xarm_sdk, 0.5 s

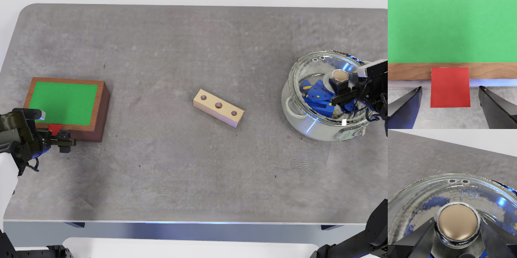R 464 -374 188, 77 33 -54, 39 -92 -1, 46. L 341 379 69, 56 -3 -82, -5 -100 0, 60. Camera 2 1 882, 41 0 -91, 1 -100 1
right.set_servo_cartesian([463.8, -374.3, 188.3, -178.7, -57.4, 21.8])
right.set_gripper_position(444)
left.set_servo_cartesian([340.8, 378.5, 69.1, 179.9, -34.4, -2.6])
left.set_gripper_position(577)

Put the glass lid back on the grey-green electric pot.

right.set_servo_cartesian([466.1, -373.2, 196.0, -179.3, -59.0, 22.5])
right.set_gripper_position(5)
left.set_servo_cartesian([340.8, 378.6, 69.2, 180.0, -34.5, -2.7])
left.set_gripper_position(583)
